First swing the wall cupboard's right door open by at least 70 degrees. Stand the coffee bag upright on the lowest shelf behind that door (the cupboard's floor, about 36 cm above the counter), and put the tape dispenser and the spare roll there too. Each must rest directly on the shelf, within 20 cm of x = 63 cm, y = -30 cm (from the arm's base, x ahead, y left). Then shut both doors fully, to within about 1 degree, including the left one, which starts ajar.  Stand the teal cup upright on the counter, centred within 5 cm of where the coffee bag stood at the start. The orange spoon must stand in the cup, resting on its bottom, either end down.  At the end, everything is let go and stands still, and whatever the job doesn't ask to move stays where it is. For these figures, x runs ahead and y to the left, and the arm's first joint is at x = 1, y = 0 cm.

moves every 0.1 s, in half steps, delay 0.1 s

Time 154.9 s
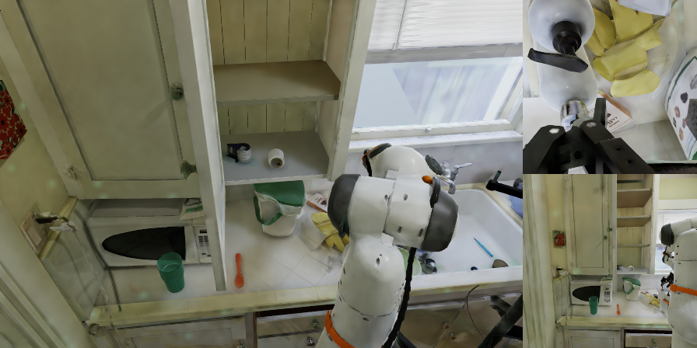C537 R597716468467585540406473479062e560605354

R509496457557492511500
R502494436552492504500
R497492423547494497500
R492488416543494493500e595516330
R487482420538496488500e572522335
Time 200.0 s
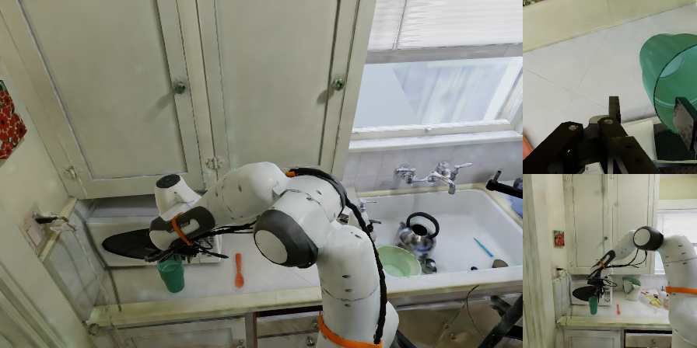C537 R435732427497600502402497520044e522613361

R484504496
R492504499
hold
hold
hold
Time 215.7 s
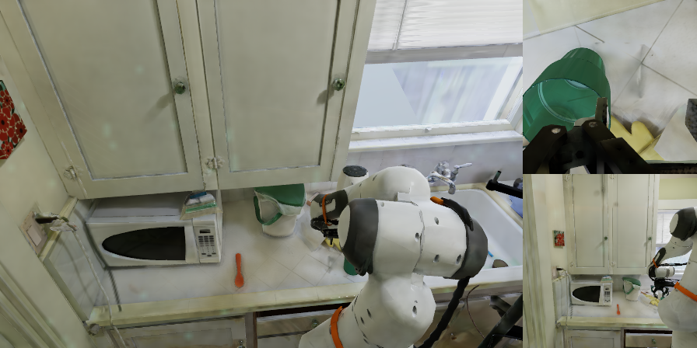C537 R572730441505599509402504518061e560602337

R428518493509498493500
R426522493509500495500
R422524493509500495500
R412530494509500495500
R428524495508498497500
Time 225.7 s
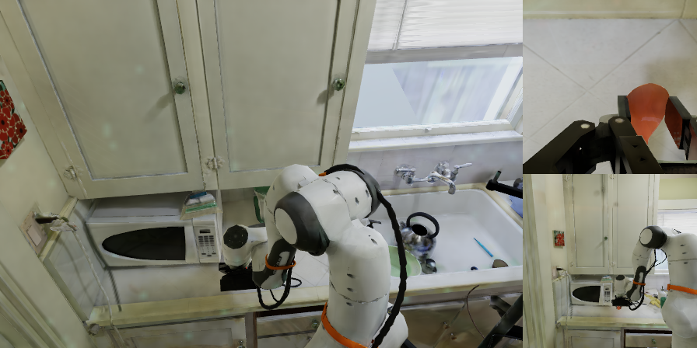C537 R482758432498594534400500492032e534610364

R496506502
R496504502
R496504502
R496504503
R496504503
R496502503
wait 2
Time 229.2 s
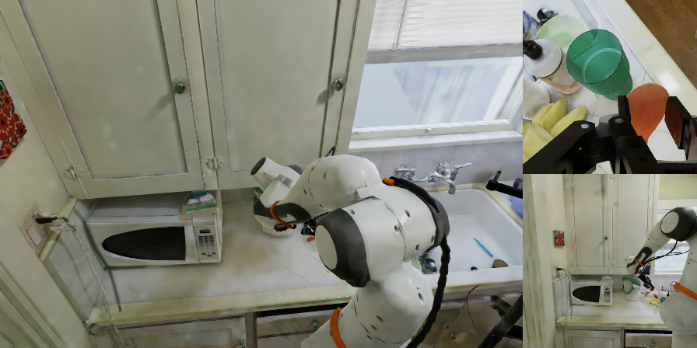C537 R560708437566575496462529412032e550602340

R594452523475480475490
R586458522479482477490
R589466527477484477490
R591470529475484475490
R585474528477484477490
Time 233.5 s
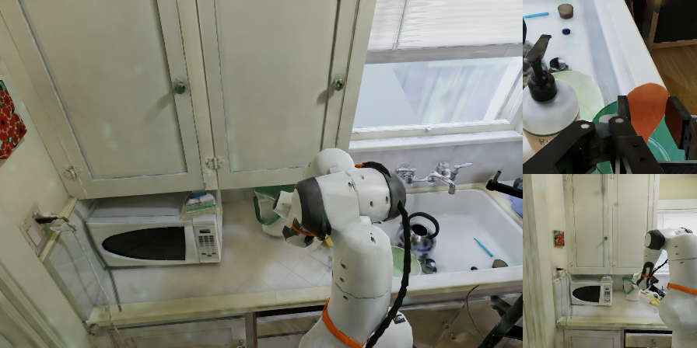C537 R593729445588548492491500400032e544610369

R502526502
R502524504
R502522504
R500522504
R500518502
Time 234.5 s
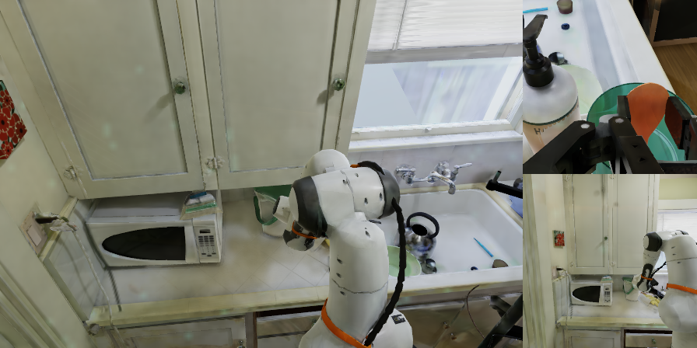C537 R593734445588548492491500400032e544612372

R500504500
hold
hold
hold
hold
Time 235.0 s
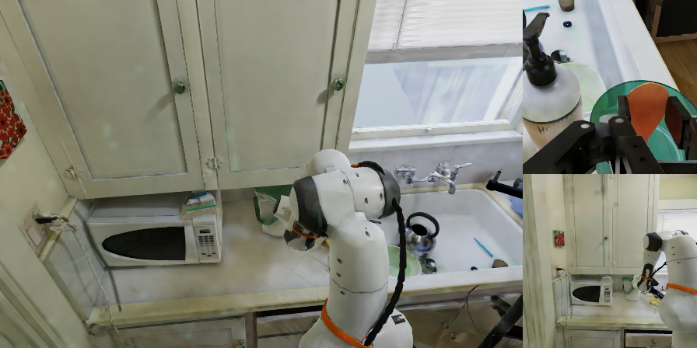C537 R593735446587549493491501400032e544612372

hold
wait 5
R500498500500498502514
R500498500500498502514
R500498500500500500514
R500496498500500500507
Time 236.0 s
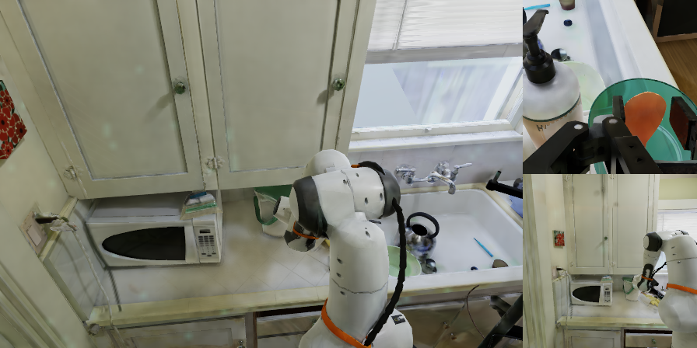C537 R593735446587549493492501400043e544612372

hold
hold
hold
hold
hold
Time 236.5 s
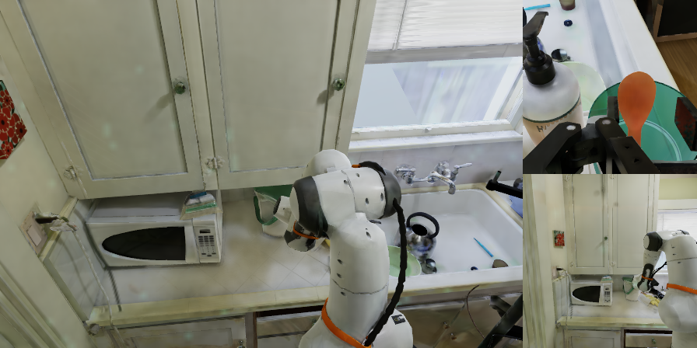C537 R593735445587549494492502400046e544612372

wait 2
R490486501
R475470503
R461452503
R447436502
R440424497
R434418494496504500500
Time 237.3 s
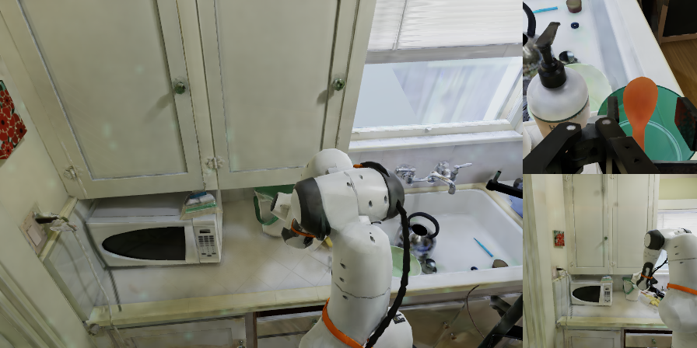C537 R590729447587549496494503400046e544610368

R436420494494504501500
R440426493494506501500
R453442492494506501500
R463458492494506501500
R473478491494506499500
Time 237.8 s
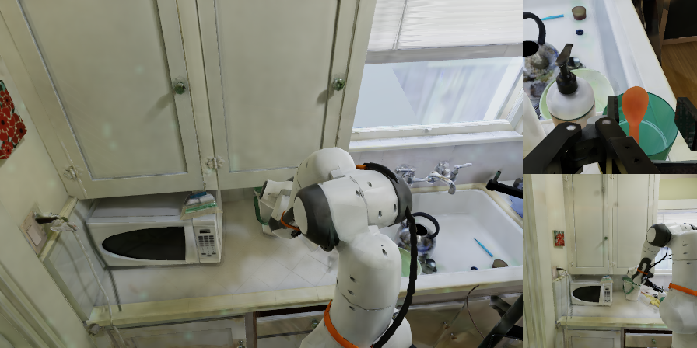C537 R581716448587549497494504400046e544607361

R479490489492506499500
R483496490492506499500
R483498492492506501500
R483498492494506501500
R483498492494506501500
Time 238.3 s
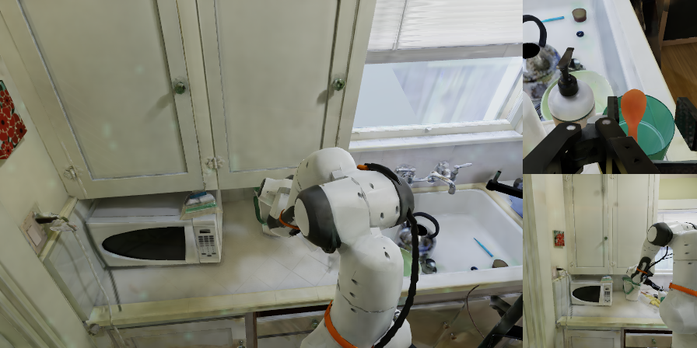C537 R580714447587549496494503400046e544606359

R484498496494504499500
R490500499
R496504502
R500506502
R502506502
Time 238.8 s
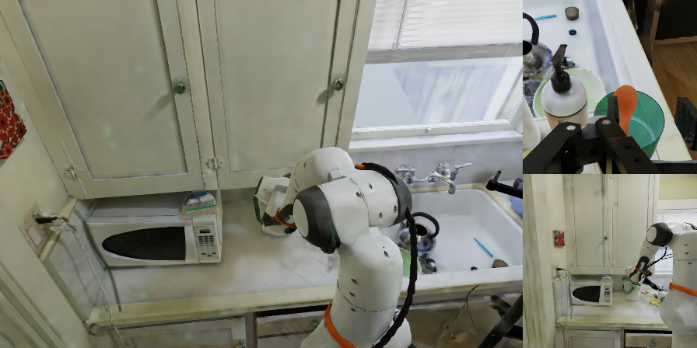C537 R578714446587549494492501400046e544606360

R502502502
hold
hold
hold
hold
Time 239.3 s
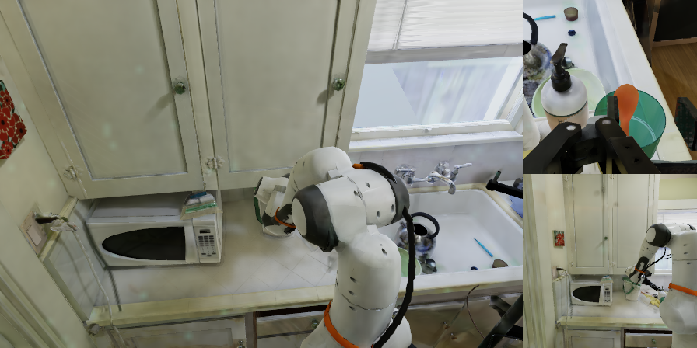C537 R578714447587549493492501400046e543607361

hold
hold
hold
hold
hold
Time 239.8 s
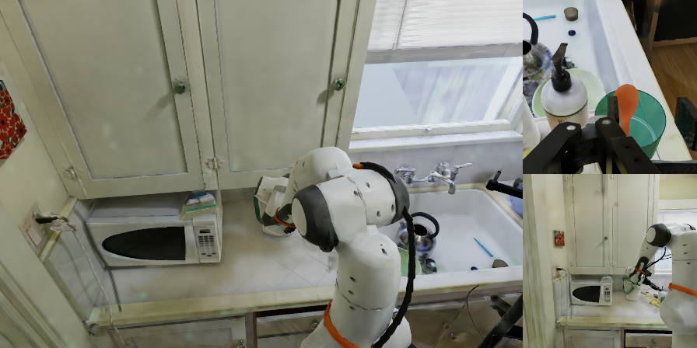C537 R578714447587549493492501400046e543607361

hold
hold
hold
hold
hold
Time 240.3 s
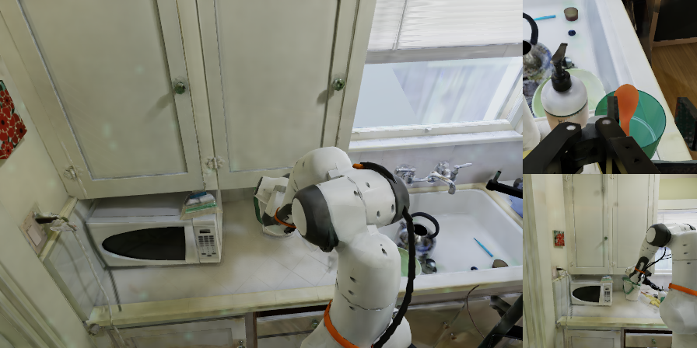C537 R578714447587549493492501400046e543607361

done
